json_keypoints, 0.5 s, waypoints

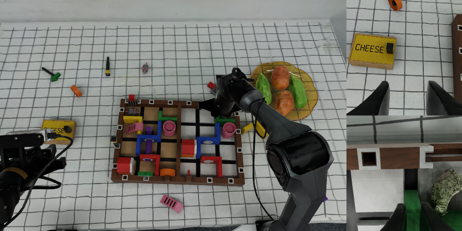R 371 -179 60, 9 -2 -100, -7 -100 1, 12. L 207 287 237, 68 -3 -73, 1 -100 5, 29. Camera 0 -2 866, 42 -3 -91, -4 -100 2
{"right": {"points": [361.0, -177.6, 179.8, 372.6, -163.7, 60.1, 370.3, -195.2, 60.4]}, "left": {"points": [125.9, 290.5, 324.4, 207.8, 262.4, 237.8, 207.1, 311.4, 235.2]}}

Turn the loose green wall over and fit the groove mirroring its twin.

{"right": {"points": [352.6, -181.5, 248.3, 369.5, -169.7, 129.6, 367.6, -189.6, 129.0]}, "left": {"points": [145.8, 219.4, 340.6, 218.9, 138.1, 285.7, 224.2, 176.3, 257.2]}}
